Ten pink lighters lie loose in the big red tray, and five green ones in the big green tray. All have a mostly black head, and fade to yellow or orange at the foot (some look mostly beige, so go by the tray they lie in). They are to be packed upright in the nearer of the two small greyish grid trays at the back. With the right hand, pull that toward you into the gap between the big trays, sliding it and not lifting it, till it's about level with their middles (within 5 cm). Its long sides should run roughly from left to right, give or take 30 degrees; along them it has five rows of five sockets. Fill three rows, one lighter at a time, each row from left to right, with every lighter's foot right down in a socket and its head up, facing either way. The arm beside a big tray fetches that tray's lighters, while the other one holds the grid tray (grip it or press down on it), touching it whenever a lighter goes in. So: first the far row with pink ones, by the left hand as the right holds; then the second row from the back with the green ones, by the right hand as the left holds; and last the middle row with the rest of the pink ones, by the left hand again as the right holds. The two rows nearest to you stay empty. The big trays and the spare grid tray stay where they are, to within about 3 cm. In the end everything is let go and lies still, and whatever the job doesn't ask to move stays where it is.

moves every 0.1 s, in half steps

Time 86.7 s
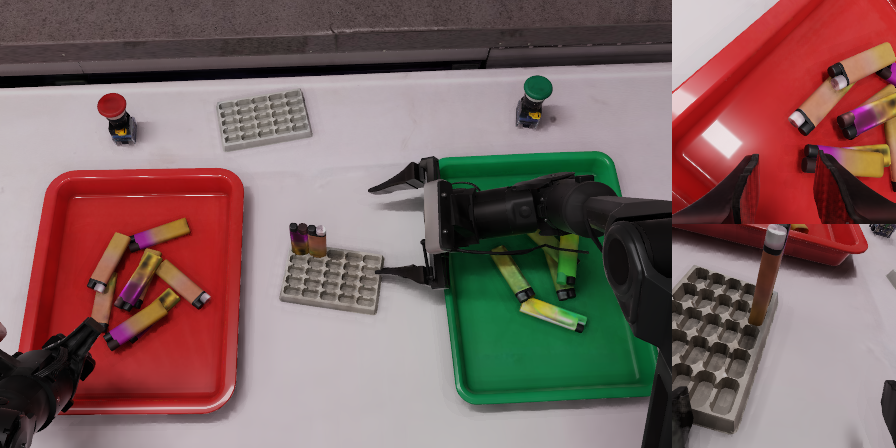C565 R514709345412547507495476597100 L428700304495583556567461563030

R506510498 L502472528536550536500
R506510498 L505472526536550538500
R506510498 L507472526536550538500
R506510498 L507472526536550538500
R504510498 L505470526536548536500
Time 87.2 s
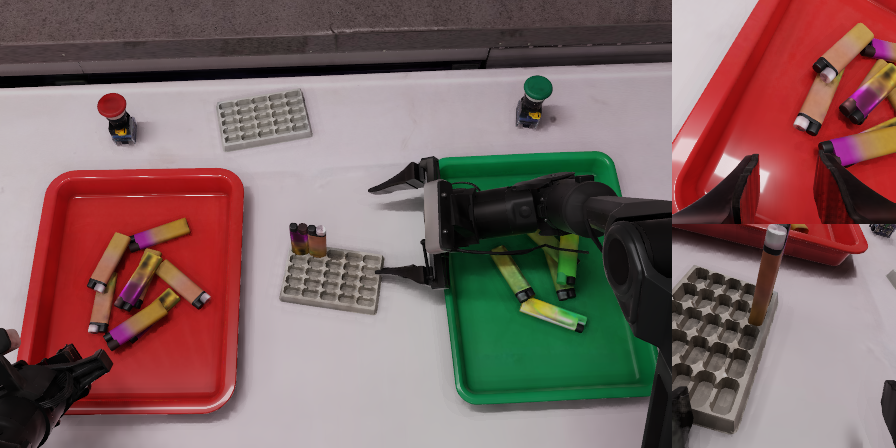C565 R514709345412547507495476597100 L425701303495575566590475535030

R506510498 L507468526538548534500
R506510498 L511468525536552534500
R506510498 L515470523534554532500
R506510498 L519474521531556528500
R506510498 L523480517525556517500
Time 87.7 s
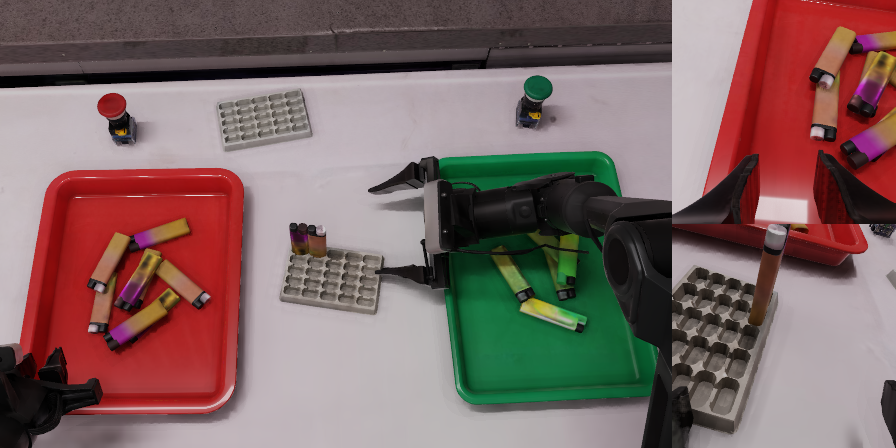C565 R514709345412547507495476597100 L421700303496566575599492512030

R506510498 L529482516524556509500
R506510498 L535486516520558499500
R506510498 L539486514519558489500
R506510498 L539482518519560481500
R506510498 L539480518519560473500
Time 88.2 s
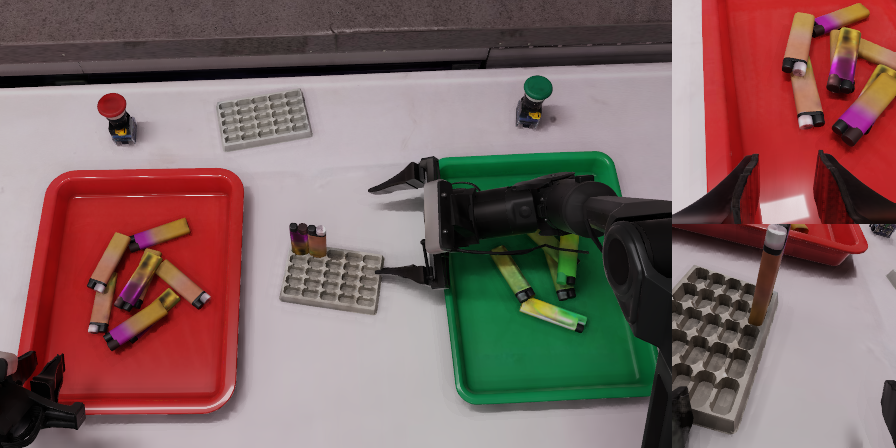C565 R514709345412547507495476597100 L421702304519564574598494480030

R506510498 L541480516518558469500
R504510498 L543482514516552469500
R506510498 L545480512516544471500
R506510498 L542476510515532475500
R504510498 L540470508517522479500
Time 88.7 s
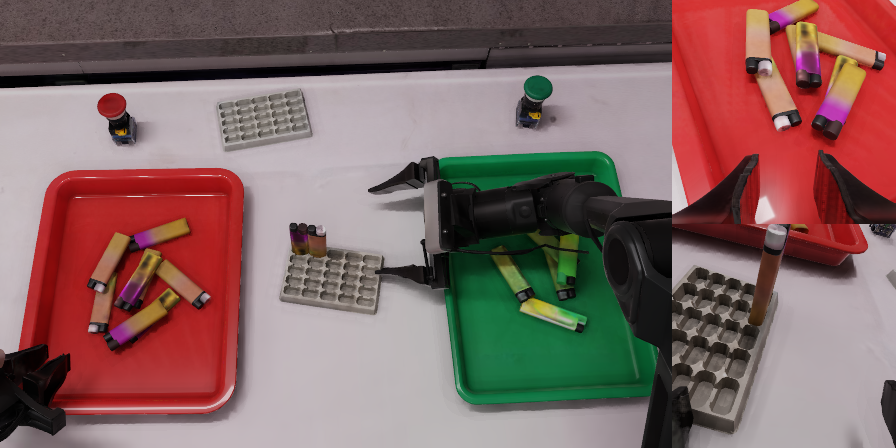C565 R514709345412547507495476597100 L422705305542561567590483459030

R506510498 L536466506517514483500
R506510498 L536466506517512485500
R504510498 L536466506517512485500
R506510498 L536466506517512483500
R506510498 L532468506515510485500
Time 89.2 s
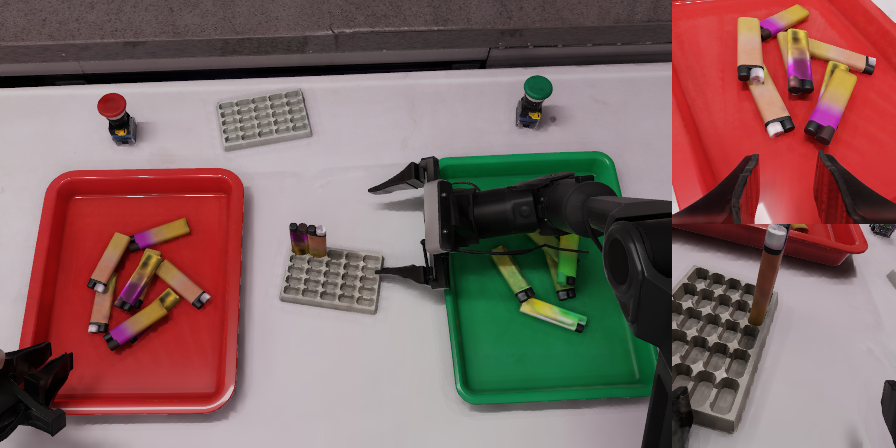C565 R514709345412547507495476597100 L424704306545558568588482456030

R506510498 L528472505511508487500
R506510498 L520478505509506488500
R506510498 L514484503506504492500
R506510498 L508490502504502494500
R506510498 L504496502
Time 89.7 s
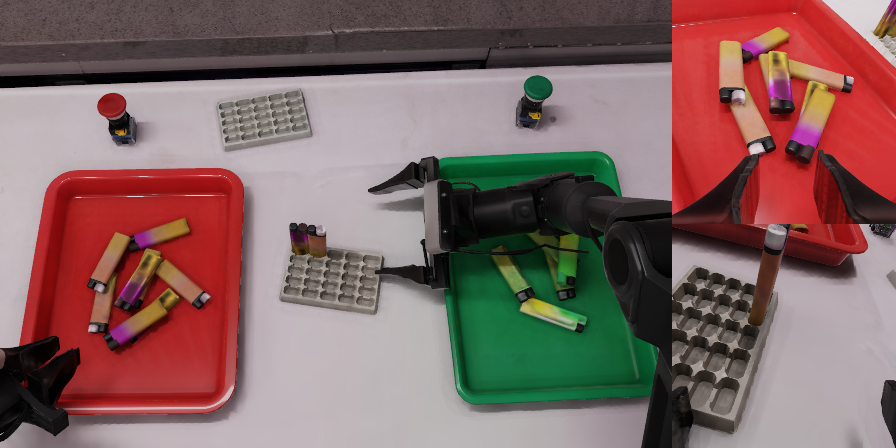C565 R514709345412547507495476597100 L426701306550552569586480452030

R506510498
R506510498
R506510498
R506510498 L502488502505502510500
R506510498 L504474504511506523500
R504510498 L506486504509508519500
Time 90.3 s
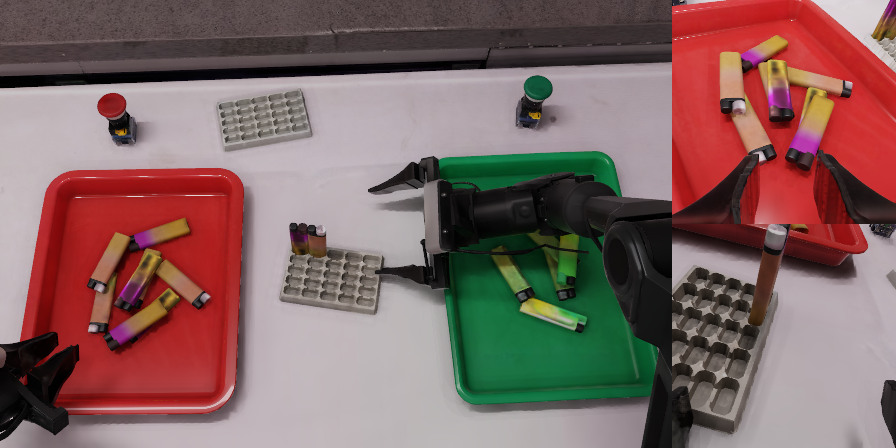C565 R514709345412547507495476597100 L427698307549552570586486450030

R506510498 L508504504501510510500
R506510498 L508520502496508506500
R506510498 L504522504494508504500
R506510498 L500522506494508504500
R506510498 L498522508494506504500
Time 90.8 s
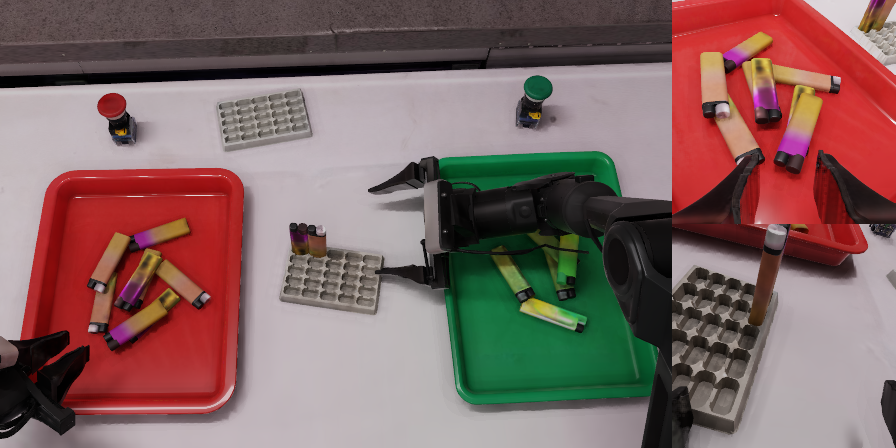C565 R514709345412547507495476597100 L430700307554553566582485445030

R506510498 L498522508494506504500
R506510498 L498518506496504506500
R506510498 L494512504498502506500
R506510498 L492508504498500506500
R506510498 L492506504
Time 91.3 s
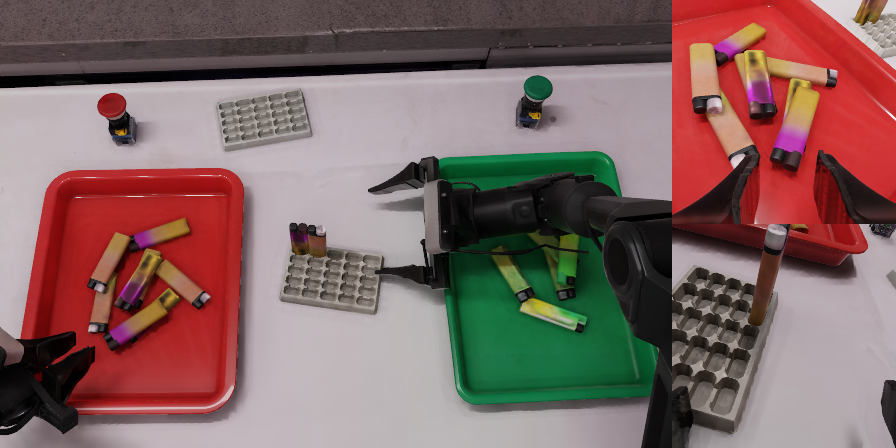C565 R514709345412547507495476597100 L430702308555554563581483443030

R506510498 L492506504
R506510498 L492506504
R506510498 L492504504
R506510498 L494502502
R506510498
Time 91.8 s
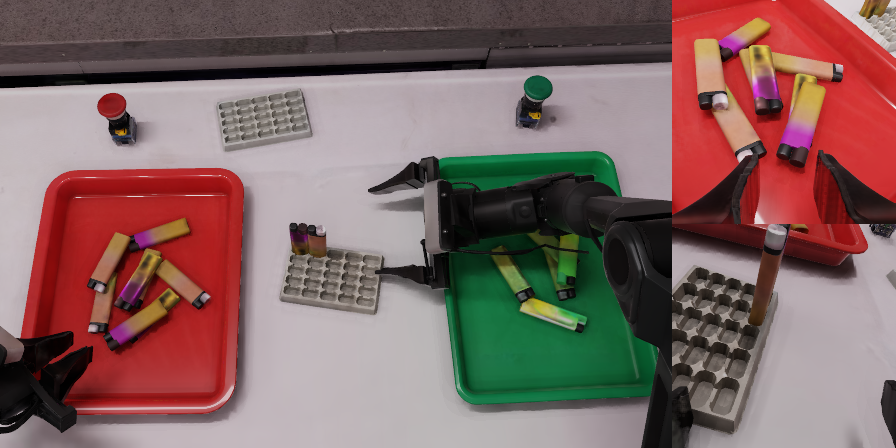C565 R514709345412547507495476597100 L429703308554556563581485444030

R506510498
R506510498
R506510498
R506510498
R506510498
R506510498 L510504507504512506500
R506510498 L519510513505522514500
R506510498 L525516517507530518500
R506510498 L527522517507532520500
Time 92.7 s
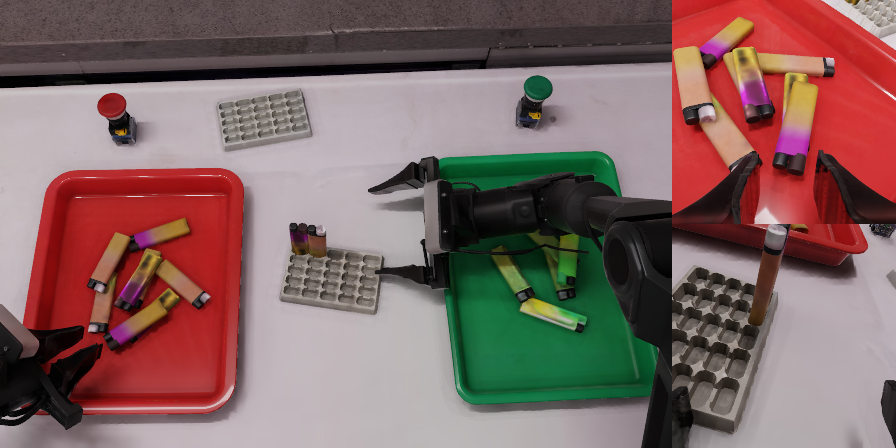C565 R514709345412547507495476597100 L432704310557558557574492434030

R506510498 L523524515507530520500
R506510498 L519526513507526518500
R506510498 L513520511505520514500
R506510498 L510518509502514508500
R506510498 L508518506498508504500
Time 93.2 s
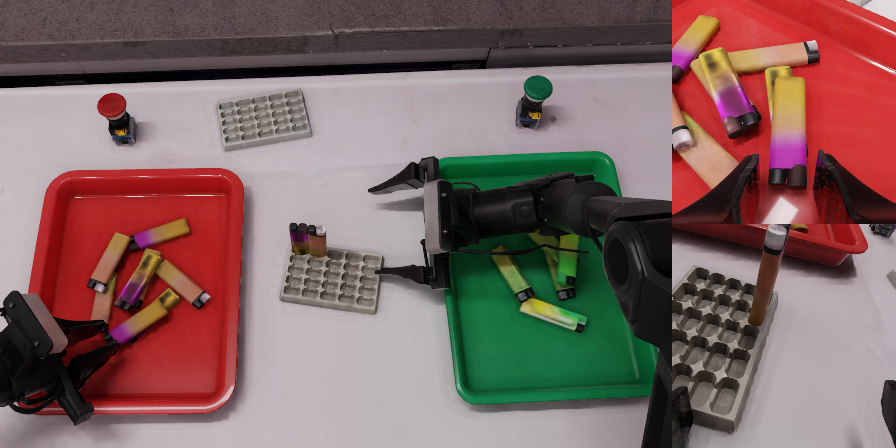C565 R514709345412547507495476597100 L436709312560562550563501422030

R506510498 L506518504496506502500
R506510498 L506518504496506502500
R506510498 L506516504498506502500
R506510498 L506514504498506502500
R506510498 L504508502
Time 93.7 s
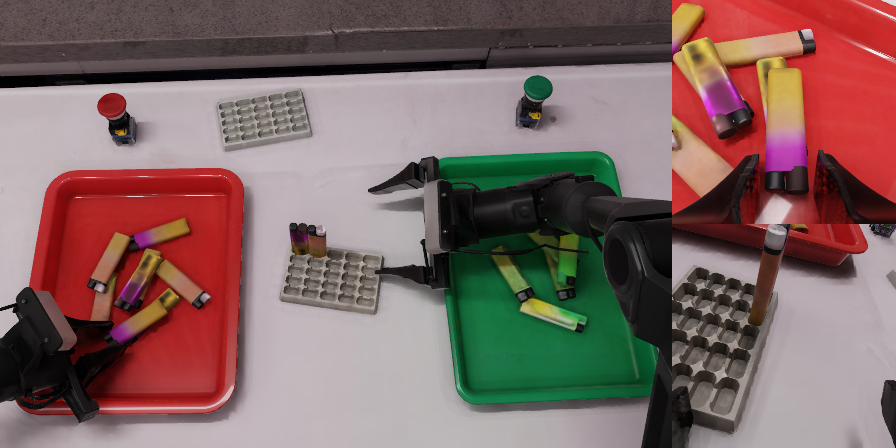C565 R514709345412547507495476597100 L437712313562564546559500420030

R506510498 L500504502
R506510498
R506510498
R506510498
R506510498
R506510498
R506510498
R506510498
R506510498
R504510498
R506510498
R506510498
R506510498 L500500500500500500493
R506510498 L500500500500500500493
R506510498 L500500498500500500486
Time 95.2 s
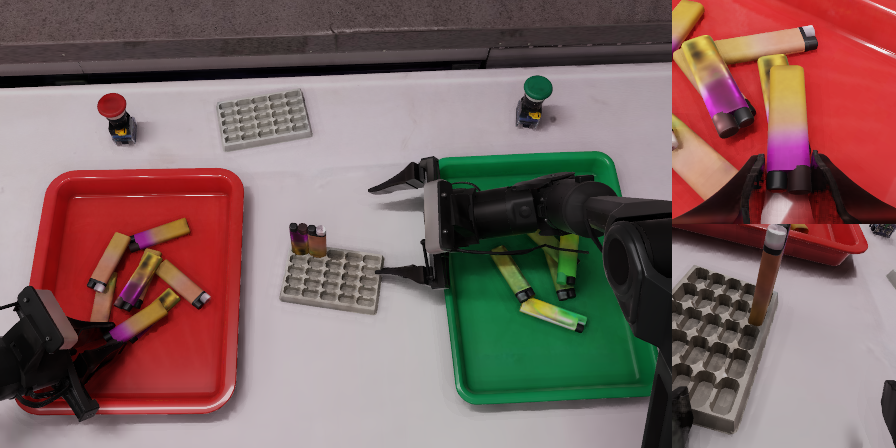C565 R514709345412547507495476597100 L437713313562564546559500419024

R506510498 L502498500500500500486
R506510498 L502498500500500498487
R506510498 L502498500500500498493
R506510498 L502498500500500500493
R506510498 L502490500500500498493
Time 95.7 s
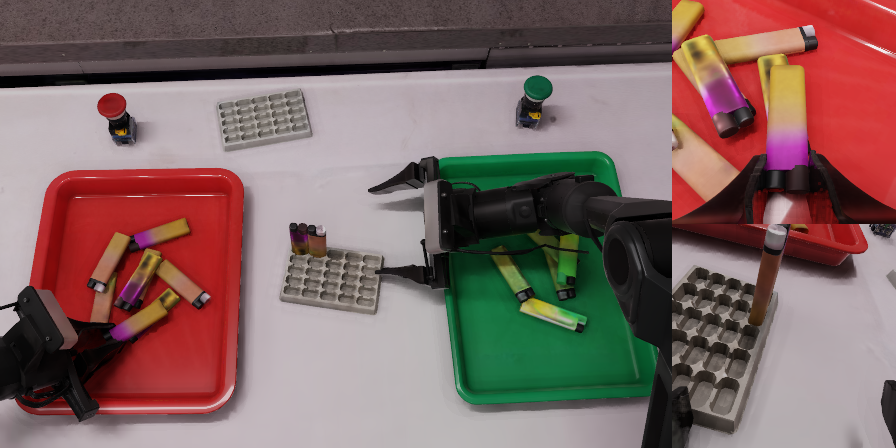C565 R514709345412547507495476597100 L437713313562564545559500419022

R506510498 L502482500
R506510498 L502476500
R506510498 L502470500
R506510498 L504464502513504511490
R506510498 L508458504523510523490
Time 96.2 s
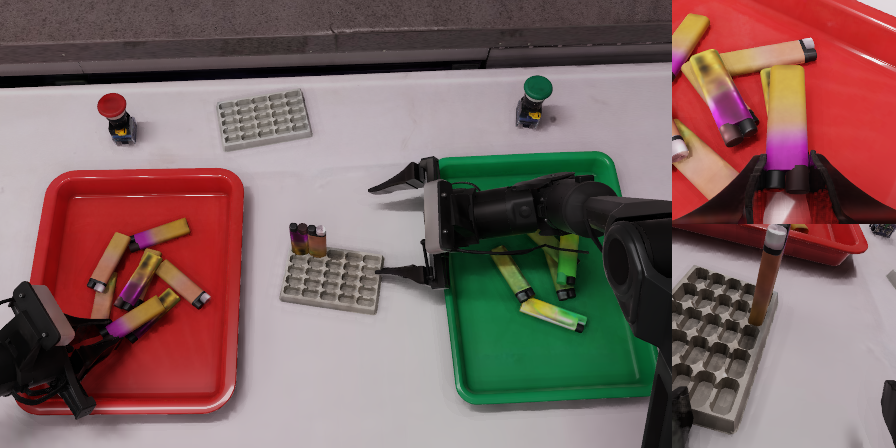C565 R514709345412547507495476597100 L437708314560565547559504419022

R506510498 L512462503528514532490
R506510498 L510472503530516538490
R506510498 L510478505530516538490
R506510498 L508480506530516538490
R506510498 L510478507528516538490
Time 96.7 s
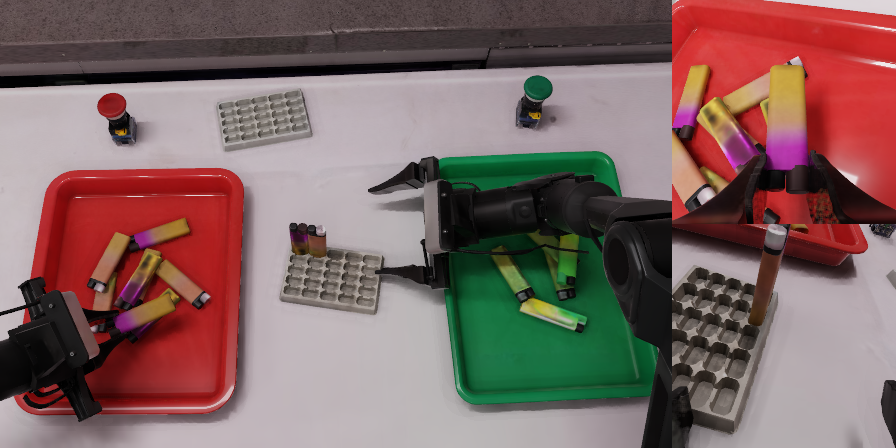C565 R514709345412547507495476597100 L440702314552568552541533415022

R506510498 L512478509528516538490
R506510498 L512478509528516538490
R506510498 L514478509528516538490
R506510498 L513478511528518536490
R506510498 L513476513528518536490
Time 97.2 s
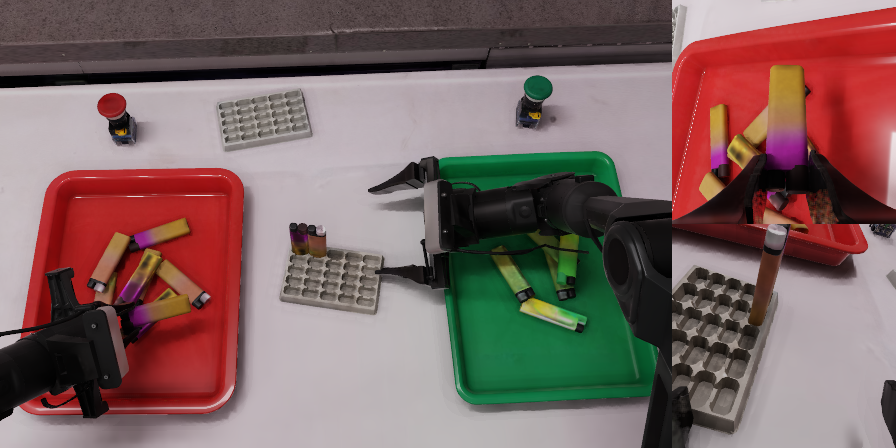C565 R514709345412547507495476597100 L445697315544569558516557420022

R506510498 L515476513528520536490
R506510498 L517476513528520536490
R506510498 L519476515528520536490
R506510498 L521474515528520536490
R506510498 L523472517526520535490
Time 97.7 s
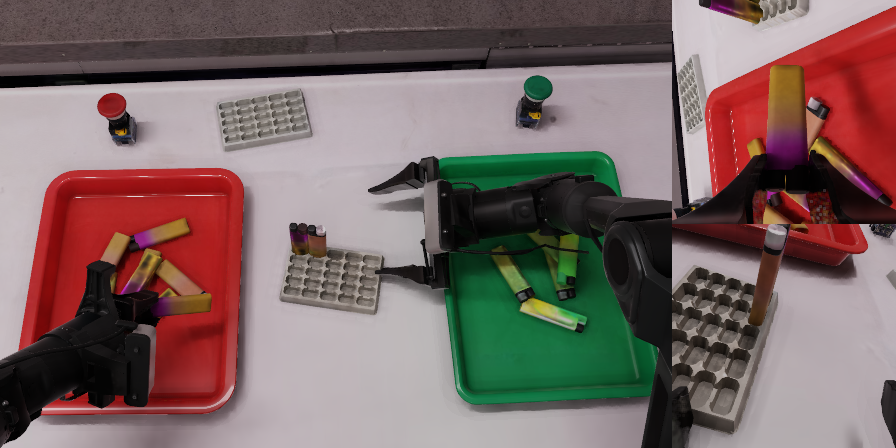C565 R514709345412547507495476597100 L452692316542566562485572432022

R506510498 L525470519526520535490
R506510498 L529468524528520536490
R506510498 L531464528528520536490
R506510498 L533464528528520538490
R506510498 L535462528528520538490
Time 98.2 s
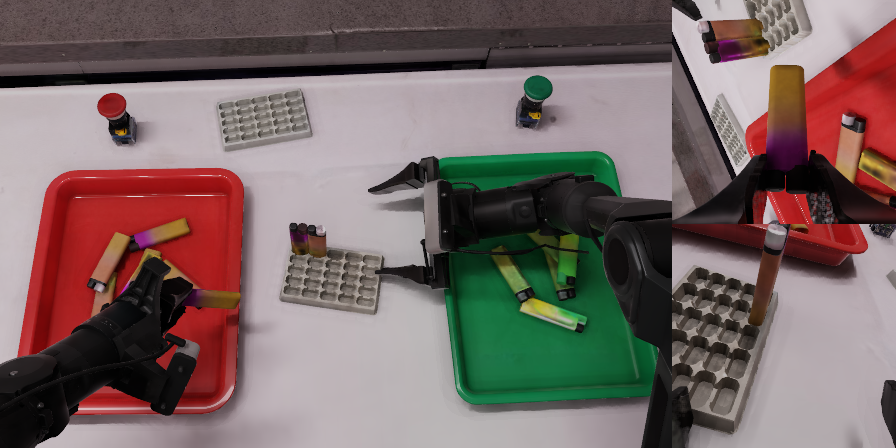C565 R514709345412547507495476597100 L462687318540565565456576452022

R506510498 L539462528526522537490
R506510498 L541462528526522537490
R506510498 L544464530524520539490
R506510498 L547470529524522543490
R506510498 L548474531524518543490
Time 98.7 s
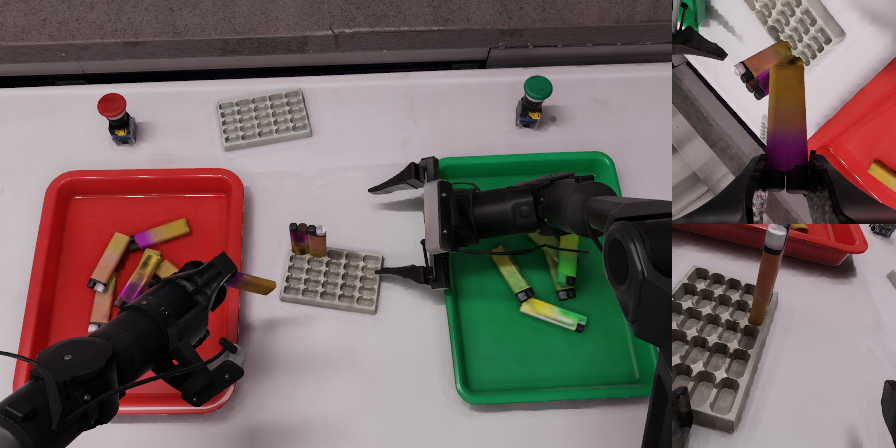C565 R514709345412547507495476597100 L474680321540563567432569476022

R506510498 L548474531524518545490
R506510498 L548474533523518547490
R506510498 L548474533523516549490
R506510498 L546478533521514549490
R506510498 L546478533519512551490
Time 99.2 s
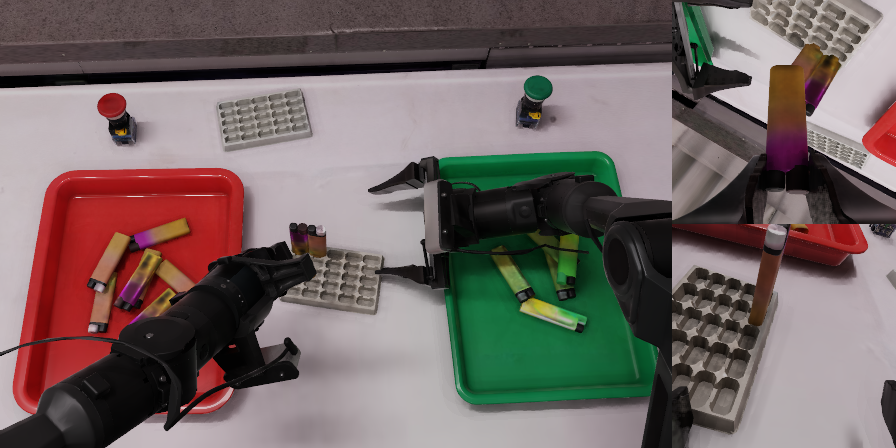C565 R514709345412547507495476597100 L489678325534565568412548498022

R506510498 L544480532517512553490
R506510498 L542482530515510553490
R506510498 L537486528511510555490
R506510498 L531486528509508555490
R506510498 L513484523508504540490
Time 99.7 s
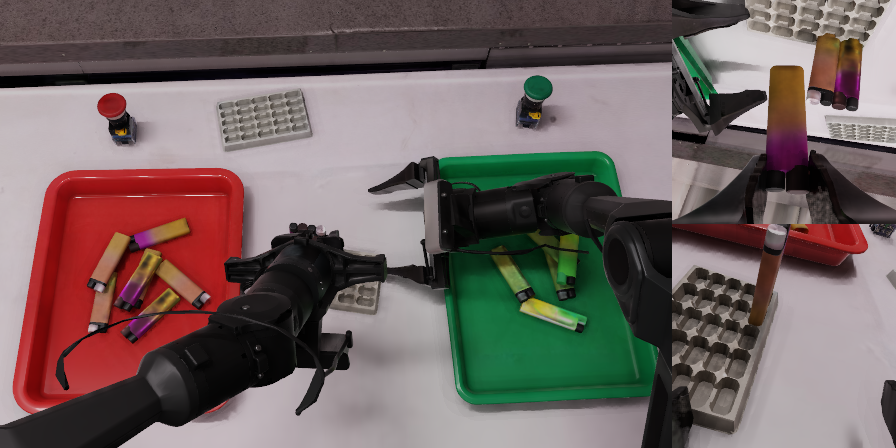C565 R514709345412547507495476597100 L501678329521570568402519511022

R506510498 L505486520504504540490
R506510498 L501486520504502538490
R506510498 L501484520504504538490
R506510498 L495484520502502532490
R506510498 L491484520502500528490
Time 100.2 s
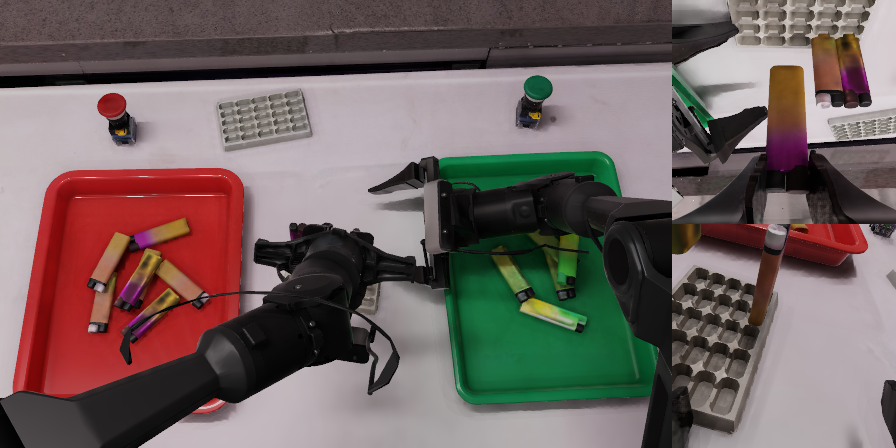C565 R514709345412547507495476597100 L505681331511575565401501516022

R506510498 L487484519503498526490
R506510498 L485484519503498524490
R506510498 L485482519503498524490
R506510498 L483478517503498520490
R506510498 L479474513505498516490
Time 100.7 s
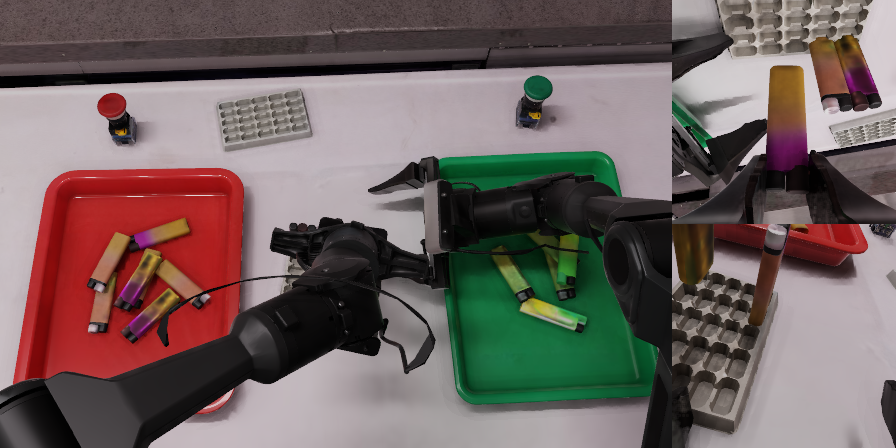C565 R514709345412547507495476597100 L508684333505578562402492518022

R506510498 L477470511507496512490
R506510498 L477468509507496510490
R506510498 L477466509508496508490
R506510498 L477466509508496508490
R506510498 L479470509508496506490
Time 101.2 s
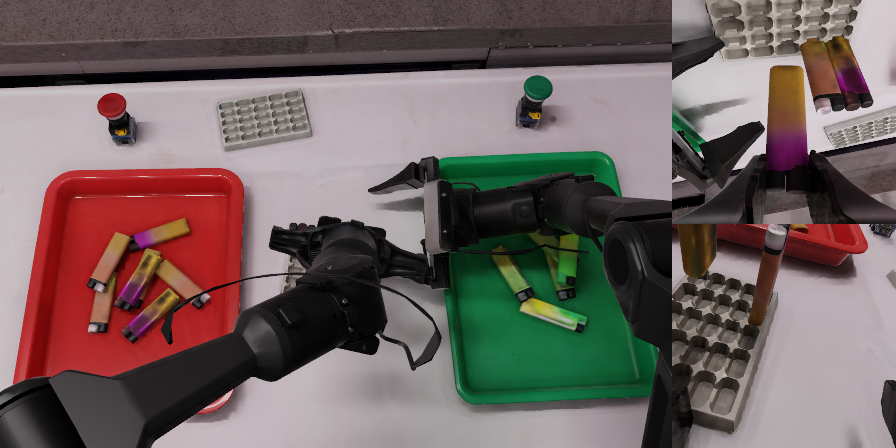C565 R514709345412547507495476597100 L506683334501579562402488517022

R506510498 L486472507508498504490
R506510498 L492480506506500502490
R506510498 L496488504
R506510498 L498496502
R506510498
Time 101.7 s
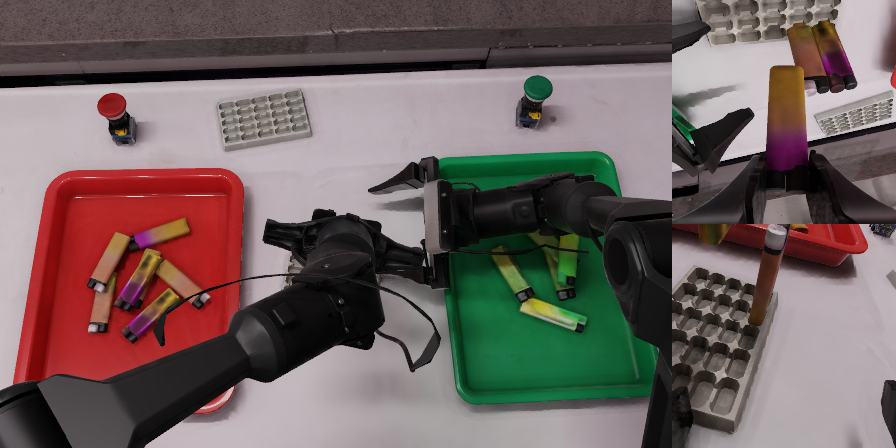C565 R514709345412547507495476597100 L505680334500577564402486517022

R506510498
R506510498
R506510498 L500512504
R506510498 L500524506500500498490
R506510498 L499534510498500496490
R506510498 L499544510498500494490
R506510498 L501552510
R506510498 L502556506
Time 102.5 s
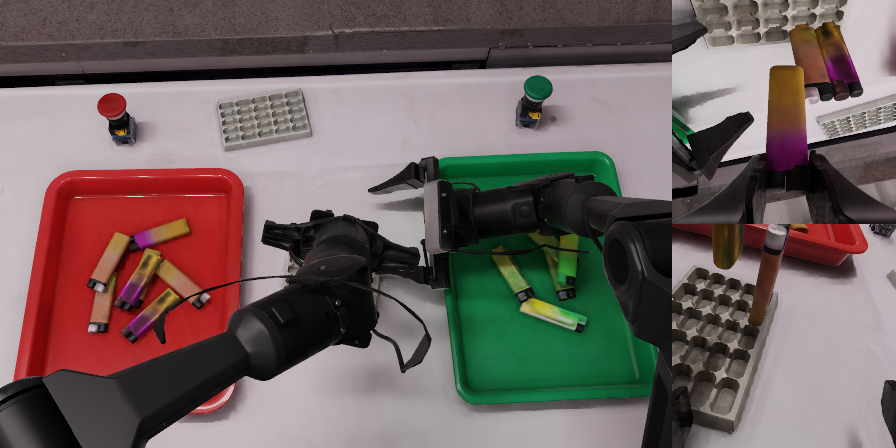C565 R514709345412547507495476597100 L505684336502576565402488517022

R506510498 L502554506
R506510498 L502554504
R506510498 L502550508
R506510498 L504546508
R506510498 L502540508
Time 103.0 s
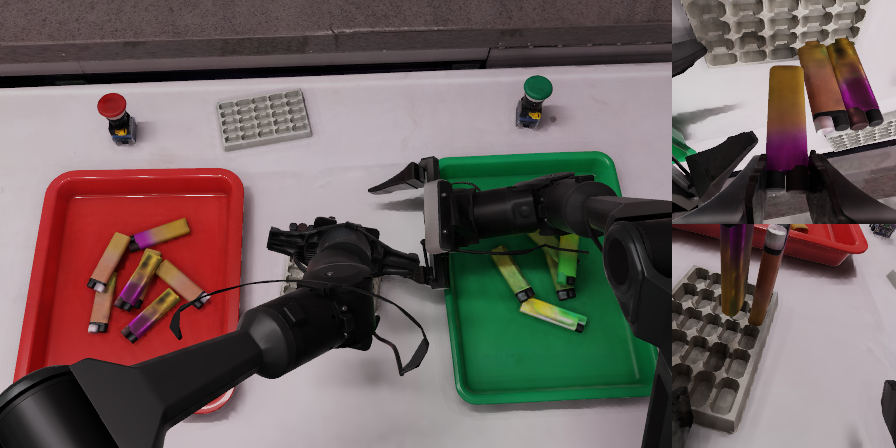C565 R514709345412547507495476597100 L506691337502576565402488517022

R506510498 L500532506
R506510498 L500528508
R506510498 L497526512
R506510498 L497526514
R506510498 L497522516
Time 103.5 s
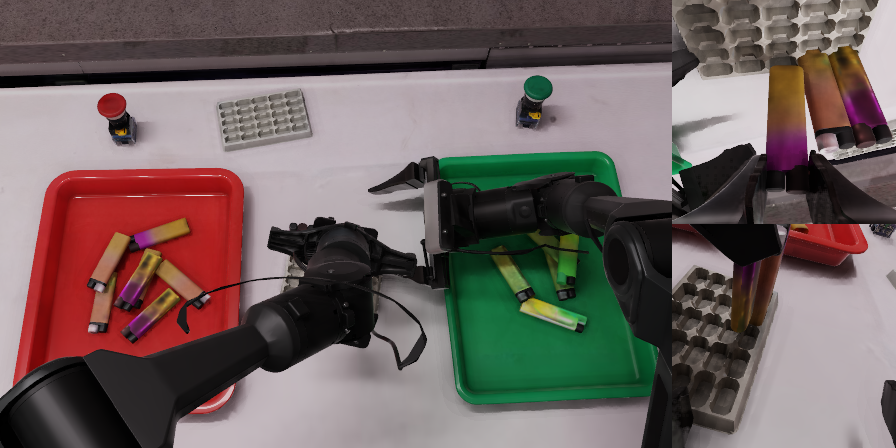C565 R514709345412547507495476597100 L505694339501576564402487517022

R506510498 L499516512
R506510498 L502512506
R506510498 L500512504
R506510498 L500510502
R506510498 L500510502
R506510498 L500510502
R506510498 L500510502
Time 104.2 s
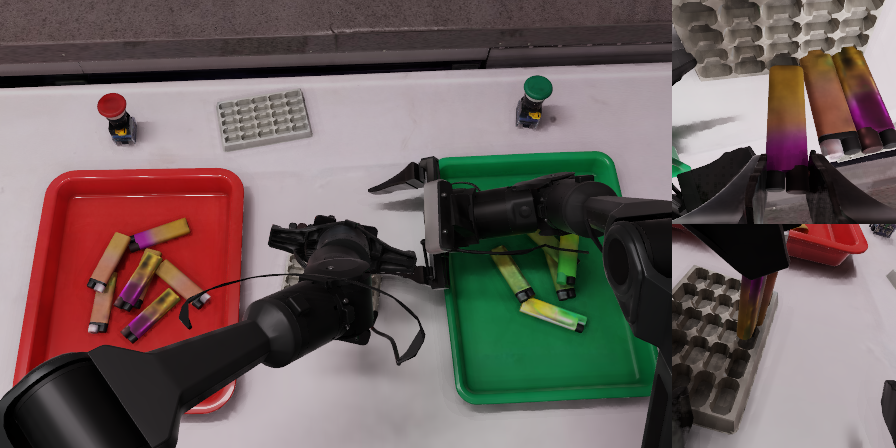C565 R514709345412547507495476597100 L505695340502577564402488518022

R506510498 L498506502
R506510498
R506510498
R506510498
R506510498
R506510498
R506510498 L500504498
R506510498 L500508498
R506510498 L500510498
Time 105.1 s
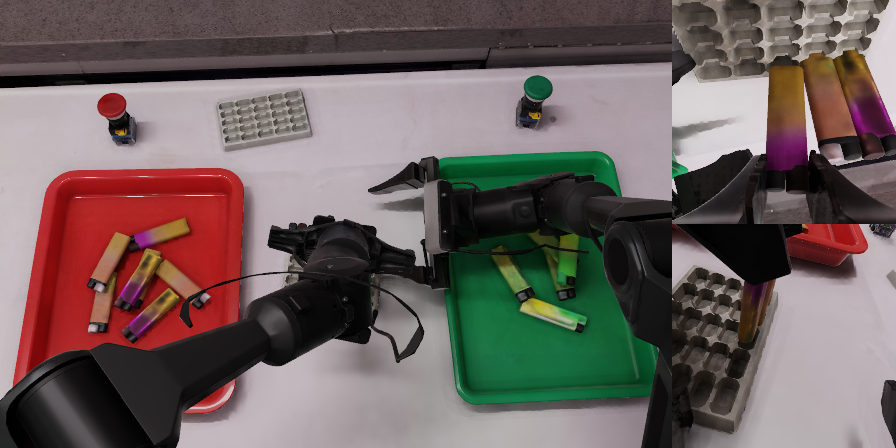C565 R514709345412547507495476597100 L505696340502577564402489517022

R506510498 L500512498
R506510498 L502510498
R506510498 L504510498
R506510498 L506508496
R506510498 L510504495
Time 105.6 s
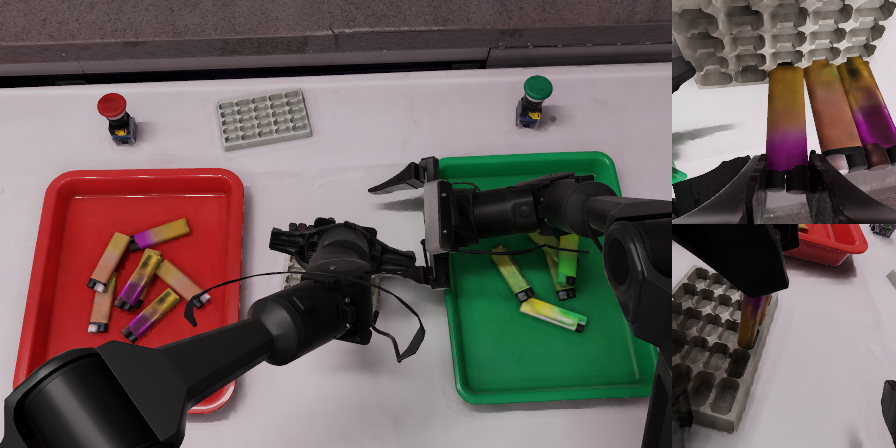C565 R514709345412547507495476597100 L506698341502577564402489516022

R506510498 L510502497
R506510498 L510500497
R506510498 L508502496
R506510498 L508502496
R506510498 L506504496
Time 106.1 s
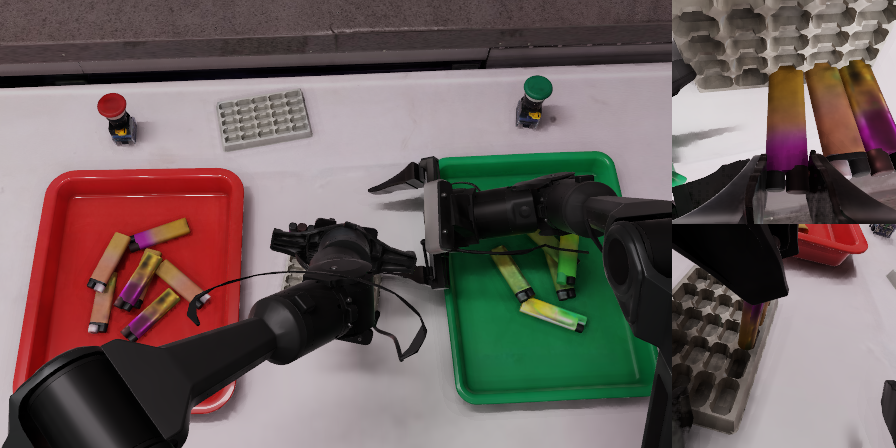C565 R514709345412547507495476597100 L506698341501577564402489516022

R506510498 L502506496
R506510498 L500508496
R506510498 L498508498
R506510498 L500506498
R506510498 L500504498
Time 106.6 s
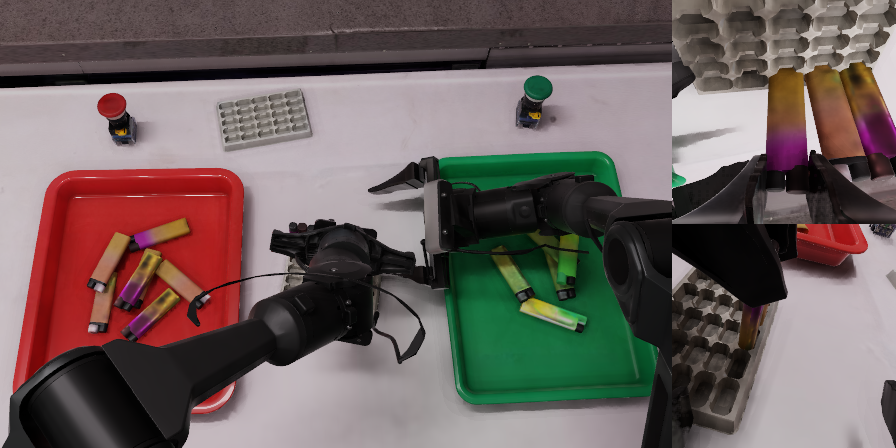C565 R514709345412546507495476597100 L506699341501577564402489515022

R506510498
R506510498
R506510498
R506510498
R506510498
R506510498
R506510498
R506510498
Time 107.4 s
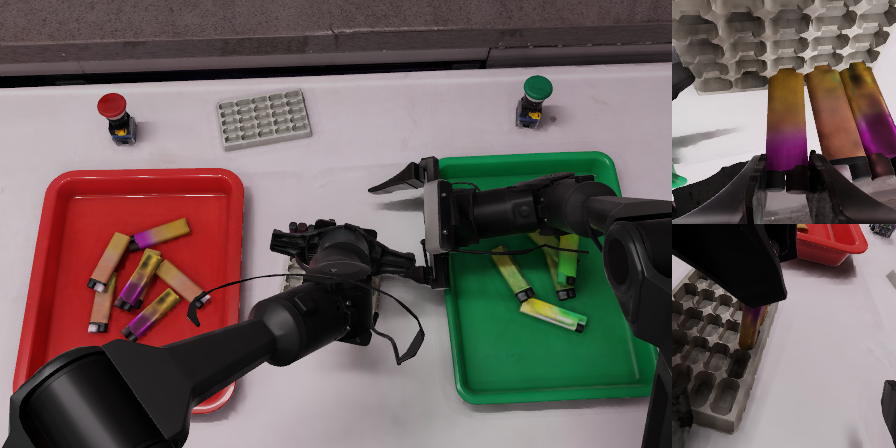C565 R514709345412546507495476597100 L506699341502577564402489516022

R506510498
R506510498
R506510498
R506510498
R506510498
R506510498 L500500500498500502514
R506510498 L500500500498500502508
R506510498
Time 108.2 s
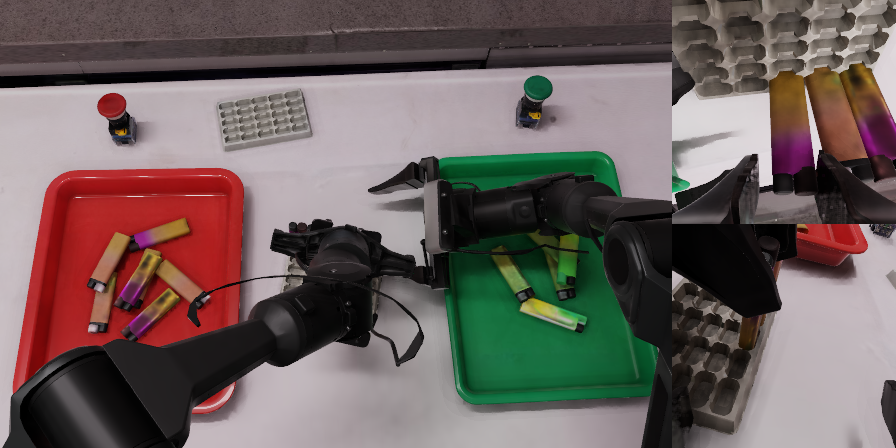C565 R514709345412546507495476597100 L506700340502577564402487518031

R506510498
R506510498
R506510498 L502496502
R506510498 L500484494
R506510498 L497474488
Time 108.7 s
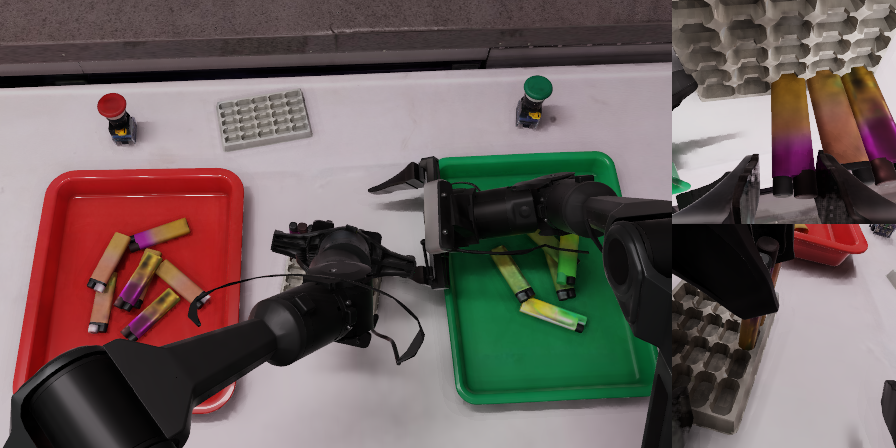C565 R514709345412546507495476597100 L506699340502578563402488518030

R506510498 L493462478
R506510498 L492452470
R506510498 L492448460
R506510498 L490448455
R506510498 L484454461503492488500
